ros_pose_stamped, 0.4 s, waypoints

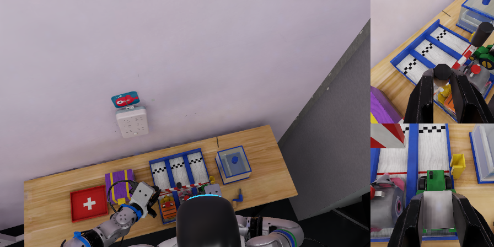R 223 -48 70, 71 16 -69, 20 -98 -2, 27. L 225 125 173, 67 -52 -53, -61 -79 -1, 16. Camera -32 31 1159, 44 -1 -90, -5 -100 -1
right_pose: {position: {x: 0.2226, y: -0.0483, z: 0.0704}, orientation: {x: -0.914, y: -0.091, z: -0.392, w: 0.048}}
right_gripper: {position: 0.0271}
left_pose: {position: {x: 0.2251, y: 0.1252, z: 0.1734}, orientation: {x: 0.826, y: -0.285, z: 0.461, w: 0.154}}
left_gripper: {position: 0.0159}

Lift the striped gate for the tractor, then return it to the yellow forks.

right_pose: {position: {x: 0.2121, y: -0.0513, z: 0.0617}, orientation: {x: -0.921, y: -0.098, z: -0.374, w: 0.043}}
right_gripper: {position: 0.0000}
left_pose: {position: {x: 0.2502, y: 0.0882, z: 0.1550}, orientation: {x: 0.840, y: -0.265, z: 0.454, w: 0.137}}
left_gripper: {position: 0.0000}
